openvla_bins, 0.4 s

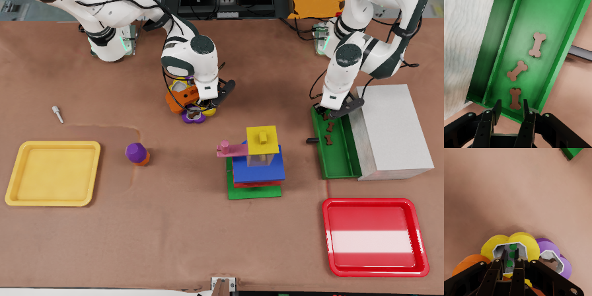R -52 -187 1132, 2 36 93, -60 75 -27, 17. L 425 -150 1098, 17 34 92, -91 41 2, 40. Camera 1039, -2 -35 -93

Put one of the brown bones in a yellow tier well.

127 112 87 128 128 128 44 129 133 140 128 128 128 115
